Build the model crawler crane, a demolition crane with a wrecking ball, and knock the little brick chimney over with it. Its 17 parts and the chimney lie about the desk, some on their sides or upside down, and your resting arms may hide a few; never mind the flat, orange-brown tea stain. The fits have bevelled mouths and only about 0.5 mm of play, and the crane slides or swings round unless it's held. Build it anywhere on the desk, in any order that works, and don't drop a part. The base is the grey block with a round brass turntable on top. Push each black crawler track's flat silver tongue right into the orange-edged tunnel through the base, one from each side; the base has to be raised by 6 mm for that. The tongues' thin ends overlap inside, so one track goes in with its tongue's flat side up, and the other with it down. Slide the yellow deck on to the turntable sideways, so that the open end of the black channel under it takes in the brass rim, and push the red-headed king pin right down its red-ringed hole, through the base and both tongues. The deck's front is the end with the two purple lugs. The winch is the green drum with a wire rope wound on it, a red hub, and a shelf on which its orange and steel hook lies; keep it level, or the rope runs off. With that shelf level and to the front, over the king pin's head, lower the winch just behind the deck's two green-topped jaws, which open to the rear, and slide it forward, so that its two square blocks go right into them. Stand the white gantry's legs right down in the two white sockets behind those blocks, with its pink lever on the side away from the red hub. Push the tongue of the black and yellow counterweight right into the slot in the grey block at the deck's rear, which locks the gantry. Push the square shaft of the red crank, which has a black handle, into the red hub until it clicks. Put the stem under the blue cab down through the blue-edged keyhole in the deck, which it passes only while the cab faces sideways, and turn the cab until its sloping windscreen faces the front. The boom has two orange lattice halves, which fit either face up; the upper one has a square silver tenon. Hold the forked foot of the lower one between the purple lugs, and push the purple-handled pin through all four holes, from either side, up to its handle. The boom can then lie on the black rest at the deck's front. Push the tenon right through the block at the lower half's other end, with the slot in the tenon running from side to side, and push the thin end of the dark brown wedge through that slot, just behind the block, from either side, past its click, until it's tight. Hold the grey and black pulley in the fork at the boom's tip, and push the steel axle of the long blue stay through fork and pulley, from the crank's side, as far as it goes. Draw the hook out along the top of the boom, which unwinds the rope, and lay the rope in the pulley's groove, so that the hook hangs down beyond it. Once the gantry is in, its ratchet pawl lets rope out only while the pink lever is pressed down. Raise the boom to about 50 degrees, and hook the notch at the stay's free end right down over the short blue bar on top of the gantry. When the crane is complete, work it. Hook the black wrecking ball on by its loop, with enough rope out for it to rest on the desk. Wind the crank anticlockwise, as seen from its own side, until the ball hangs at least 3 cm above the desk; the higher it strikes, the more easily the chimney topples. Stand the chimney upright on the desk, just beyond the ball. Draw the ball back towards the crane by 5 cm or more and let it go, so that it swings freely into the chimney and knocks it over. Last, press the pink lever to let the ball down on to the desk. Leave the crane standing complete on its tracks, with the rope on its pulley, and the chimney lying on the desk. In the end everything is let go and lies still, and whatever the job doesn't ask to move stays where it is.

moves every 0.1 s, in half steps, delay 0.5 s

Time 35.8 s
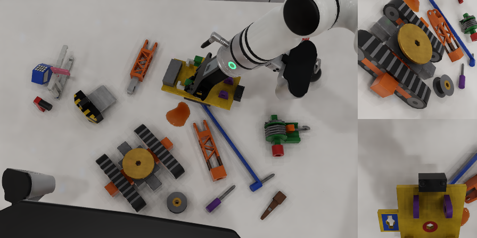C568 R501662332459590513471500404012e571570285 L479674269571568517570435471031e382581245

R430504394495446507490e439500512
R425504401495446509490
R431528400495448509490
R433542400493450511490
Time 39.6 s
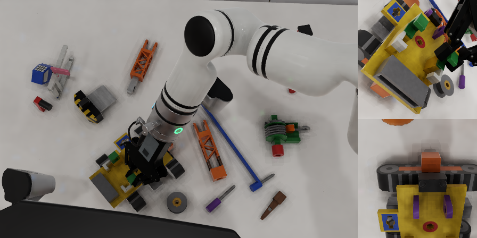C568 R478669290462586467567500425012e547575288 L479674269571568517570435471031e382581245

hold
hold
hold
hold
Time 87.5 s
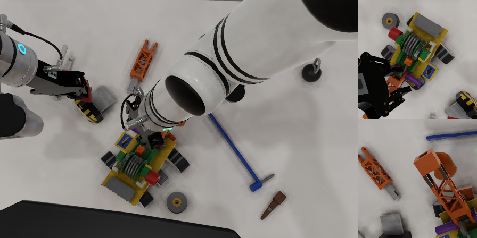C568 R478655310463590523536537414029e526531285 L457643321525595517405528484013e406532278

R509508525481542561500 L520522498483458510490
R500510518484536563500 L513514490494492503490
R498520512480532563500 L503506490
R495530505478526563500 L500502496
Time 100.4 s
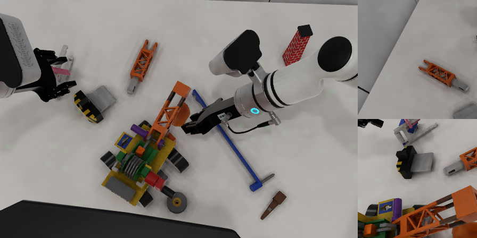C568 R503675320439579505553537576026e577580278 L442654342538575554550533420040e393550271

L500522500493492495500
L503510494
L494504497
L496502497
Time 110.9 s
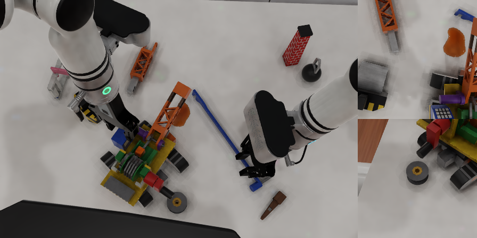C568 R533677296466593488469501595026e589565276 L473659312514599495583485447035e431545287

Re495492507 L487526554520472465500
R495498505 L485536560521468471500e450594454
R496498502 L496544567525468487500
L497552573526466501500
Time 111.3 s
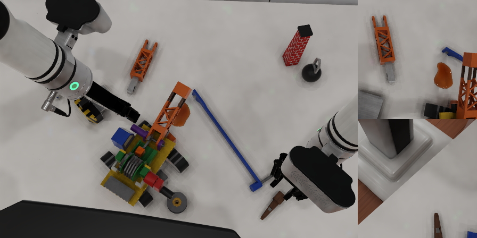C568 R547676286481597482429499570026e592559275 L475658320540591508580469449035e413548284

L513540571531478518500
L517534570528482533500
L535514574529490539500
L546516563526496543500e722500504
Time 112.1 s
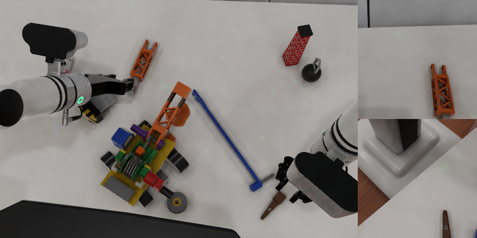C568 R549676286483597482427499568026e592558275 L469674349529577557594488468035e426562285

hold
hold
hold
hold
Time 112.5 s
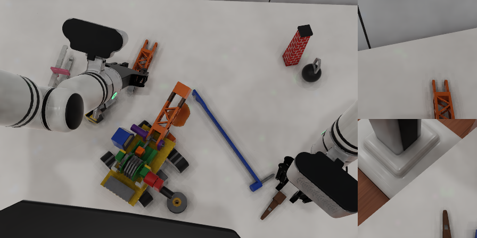C568 R549676286483597482427499568026e592558275 L474676352521577561595500468035e447562285

R498516498 L501514506
R496530497 L503526510
R495532495498500502500 L503532506
R495526495 L504528501
R495520495 L502522502
R494514497 L502516500
R498514496 L502514500
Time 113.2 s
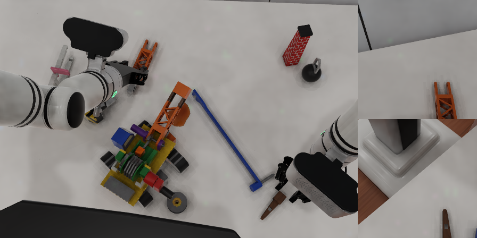C568 R549679286483597482427499569026e591560275 L474678354520576561595500468035e447565284

R498514498 L502512502
R500514496 L502512502
R500512496 L500514502
R500512496 L500514502
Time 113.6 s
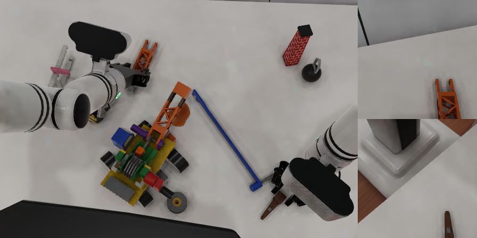C568 R548683285482597482427499569026e590563275 L475682354521577561595500468035e447570283

R498508498500498500483 L500508500500502500481
R498504498498500500483 L502504498500502500481
R500502498498500500490 L498500500500500500488
R500502500500500500492 L498500500500498500490
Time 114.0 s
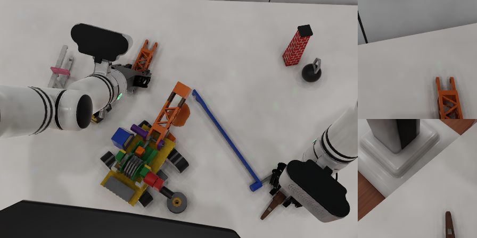C568 R548685285482597482427499569026e589565275 L475684355521577561595500468035e447573282

R500502500500498500492 L498500500500500500490
R500502500500498500492 L502500500500500500490
hold
hold
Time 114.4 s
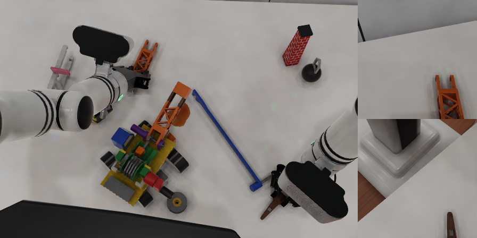C568 R548686285482596481428500569017e589566275 L475685355521577561594500467027e446575281

hold
hold
hold
hold
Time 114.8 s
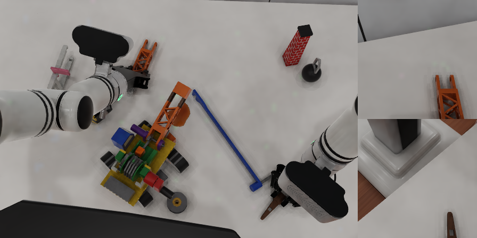C568 R548686285482596481427500568017e589566275 L475685356521577561595500468027e447574281

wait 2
R500478502502502502490 L500476500
R500454504502504502490 L500454500
R501448542511530511490 L517414506496504484490
R499452575519556522490 L533390506492506471490
R508468580518566528490 L533388510500508472490
R509482573514566531490e543508438 L545402504507508473490
R509492571508564535490e532534437 L569420491517510478490
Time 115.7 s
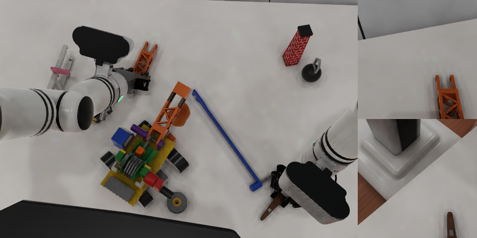C568 R547682285480596482428499569017e592564273 L476682353521578560594500467027e444569283

R504492578507564539490 L575426491526510485490
R503504570503564544490 L595454482542514501490e584506497
R498512561500558548490 L604476481556514513490e631538484
R493526559497554553490 L584510465540512513490
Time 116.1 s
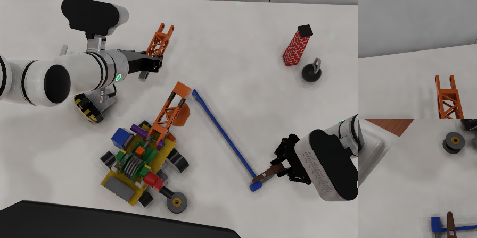C568 R545674301459591507465477591017e600562263 L489662352542572556590478461027e435558287

R485534560495550557490 L540534465519508510490
R481526529495530537490 L506526483507502505490
R476512499498508514490 L503508494
R488498500 L499498504
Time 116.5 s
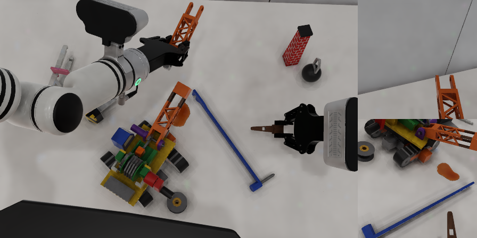C568 R547672320443574535514468594017e601575252 L504651352546553571586492450027e440559286

L497498504
hold
hold
hold
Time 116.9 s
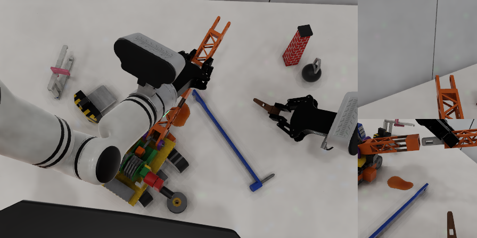C568 R545676327435560547542476588017e594590249 L509656347547549573584500446027e450566283

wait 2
L498498496
L495498493
L493502491
L493504491
L493506489
L492506487
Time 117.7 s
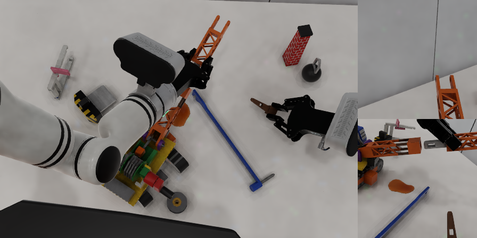C568 R545676328435560547542476588017e593591248 L509655347547548574584500446027e450566283

L495506489
L495504491
L495504489
L495506489e484510500
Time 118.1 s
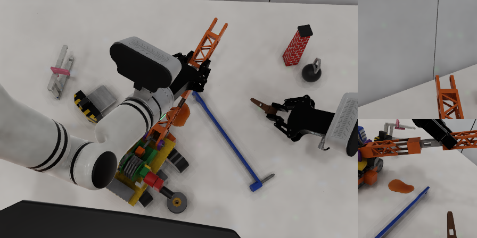C568 R545676328435560547542476588017e593591248 L507656345547548574584500447027e449566284

L495506489e484510500
L491506489
L493506489
L493506491
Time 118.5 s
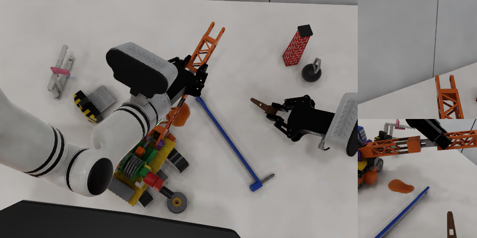C568 R545676328435560547542476588017e593591248 L506657343547548574584500446027e448567284

L492508487
L494508485
L494510483
L494512483
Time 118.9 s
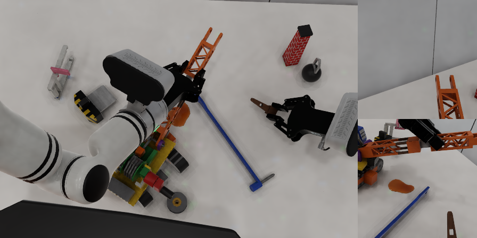C568 R545676328435560547542476588017e593591248 L505657341547548574584500447027e446568284

L494512485
L496508486
L497504490e486510500
L499504492e488508500
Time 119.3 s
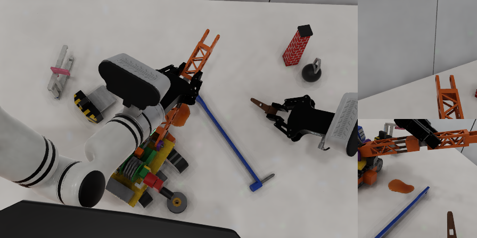C568 R545676328435560547542476588017e593591248 L504657340547547575585500447027e446569284

L498504496
L500506496
L500506496
L500504496
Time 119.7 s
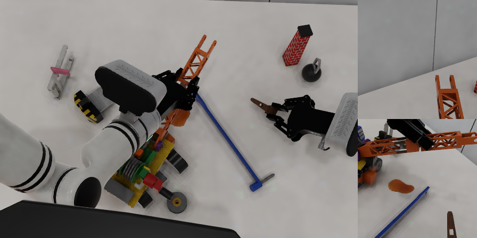C568 R545676328435560547542476588017e593591248 L503659338547548574584501446027e445570283

L500504496
L500504496
L500504496
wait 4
R477492493494508487490 L500500500500500500514
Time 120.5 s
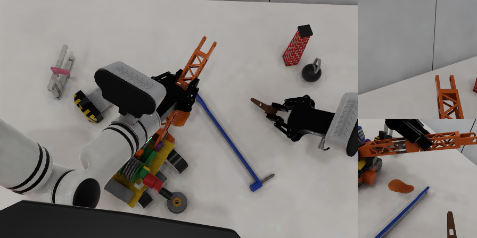C568 R545676328435560547542476588017e594590248 L502659337547548574584500446027e444570283

R470488488494510487490 L500500500500500500512
R460470483499510478490 L500498500500500500509
R455480481492518469490 L491488489
R464460502503510477490 L491486491
R473448528509514473490 L487482490
R449460498498520468490 L470478484497508508500
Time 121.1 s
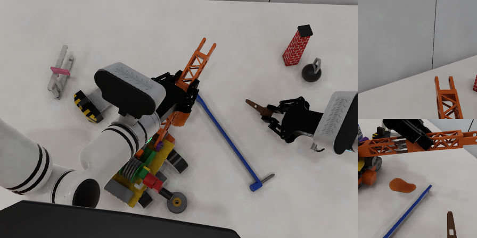C568 R539674326439563548544477587017e597584250 L502660337547549574584500446037e443570283

R416442504498520468490 L453480480490516517500
R417450496496520466490 L450484506481522523462
R412462473492518467490 L456494522471526526462
R431476482495510476490 L464496535465520523475
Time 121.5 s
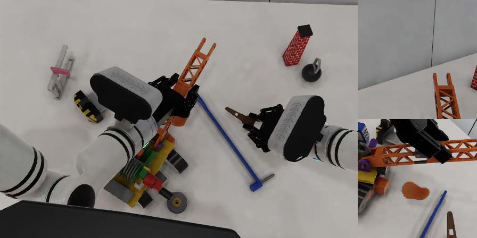C568 R534675318459577548550474583017e593568266 L501658334547549573584500446038e442567285

R451490494498502486490 L470498536462512519495
R482496502499502494490 L478504535454502506500
R490498499e482490502 L475506525468496500500
Re492492501 L447526525460486499500
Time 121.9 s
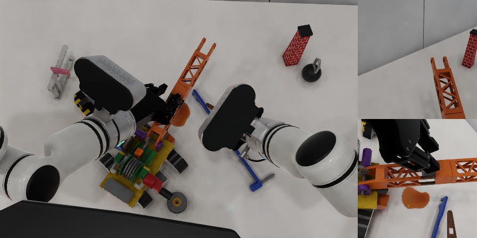C568 R519665318487586550557465575017e568556288 L492659330548568555575501434005e435555287

L496522515449478476500
L514526514446466458500
L526532479462478470500
L536520469484492488500
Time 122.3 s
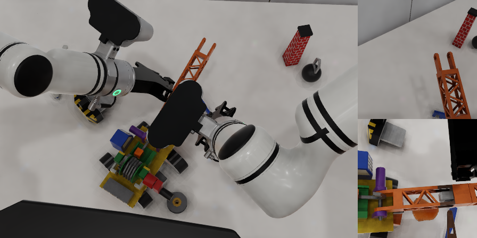C568 R513664317493587549555463575017e553554292 L490659336547582532572485432000e426553286

L526502483
L506498501
L499498504
L499498504
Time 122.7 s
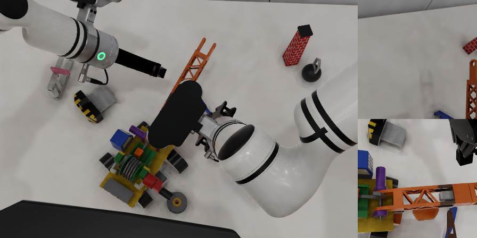C568 R513663317493587549555463575017e552553292 L491662339560579516575452454000e422568284

L499496504
L497496506
L499498504
hold
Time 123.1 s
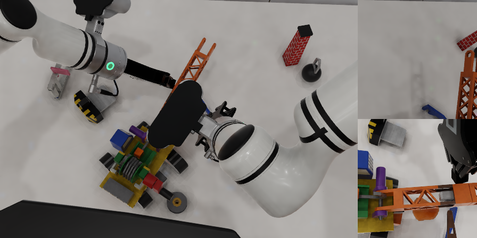C568 R512663317493587549555463575017e552553292 L495663336561578514574450455000e423570283

hold
hold
R499502504499498504490 L502500500
R495502509499496506490 L504500498
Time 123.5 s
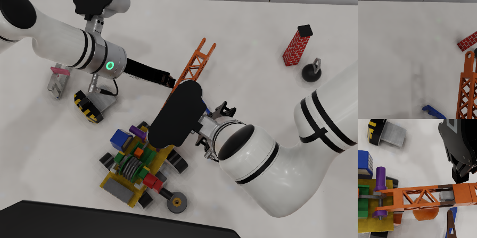C568 R513664317493587549555463575017e552553292 L495662336561578514574450455000e423570283

R498500512 L504500498
R493500511
R489500509
R485500508
R483500510
R483498510
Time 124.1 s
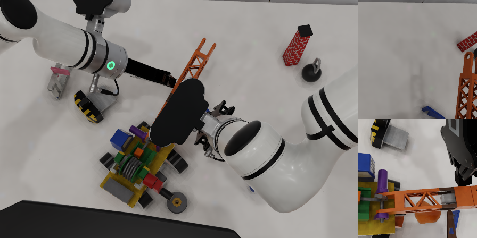C568 R511664318489587548555465576017e553553292 L496662336561578515574450455000e423570283

R481498510
R481500510
R481498510
R481498510
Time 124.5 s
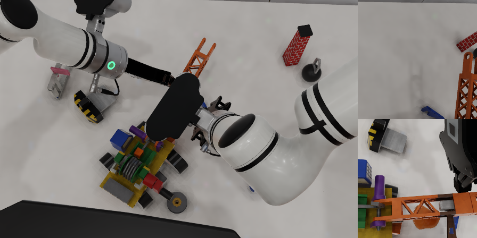C568 R509664320490587548555465576017e552553293 L495662336561578515574450455000e423570283

R483498510 L504500498
R485500510 L507500495
R487500508 L509500493
R489498505 L507498495
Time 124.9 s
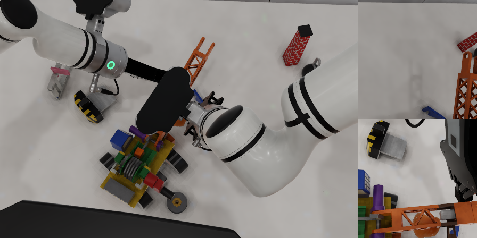C568 R506664322490587548555465576017e549553293 L495662336561578515574451455000e423570283

R487498506 L509498493
R485498508 L511498491
R483498508 L515498488
R481496508 L516496486
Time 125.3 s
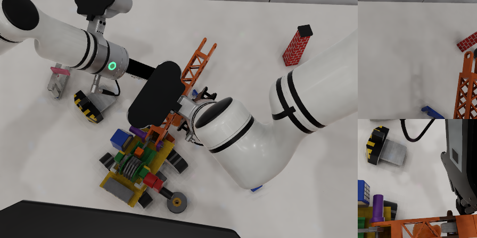C568 R504664324490587548555464576017e547552293 L496662336561578515574451455000e423570284

R477494509 L520496483
R500500500500500500490 L500500500500500500500
hold
hold
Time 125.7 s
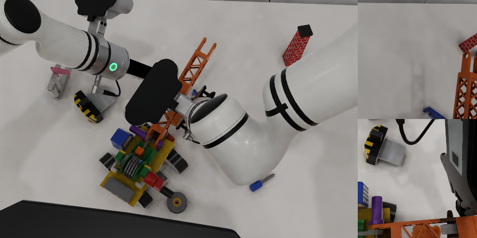C568 R504664324491587548555464575017e546552293 L496663337560578517575452455000e423569284

hold
hold
R494498503 L505500495
R491498505 L507498493
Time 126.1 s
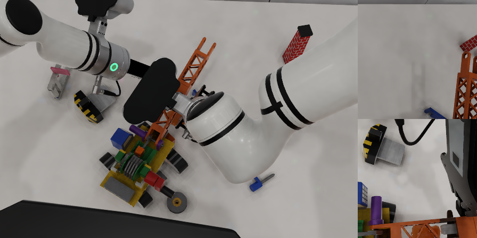C568 R504664325492587548555464575017e545552293 L495663337559579517576453455000e423569284

R487496508 L509498493
R483496508 L511496491
R479494509 L513496488
R477492509 L514494486
R475492509 L516494486
